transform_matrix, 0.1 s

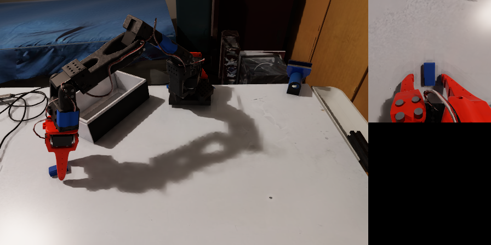R 227 223 13, 26 22 -94, 48 -87 -7, 36. Camera -28 503 362, 7 -76 -65, -100 -7 -3
matrix: 0.838 0.482 0.256 0.227 0.435 -0.873 0.220 0.223 0.329 -0.073 -0.941 0.013; gripper: 0.036

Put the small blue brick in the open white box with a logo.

matrix: 0.836 0.482 0.262 0.228 0.433 -0.873 0.226 0.224 0.337 -0.075 -0.938 0.013; gripper: 0.000
